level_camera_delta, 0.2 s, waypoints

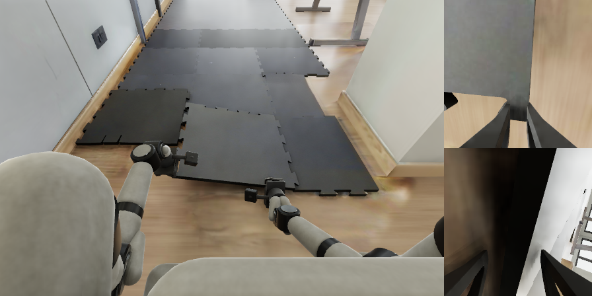R 188 722 500, -1 54 84, -1 -84 54, 52. L -180 642 497, 10 98 15, 1 15 -99, 14. Base. Camera 753, 0 71 70, 100 0 0

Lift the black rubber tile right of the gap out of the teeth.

R502500509501500500501 L499500502503500501486 B500500500
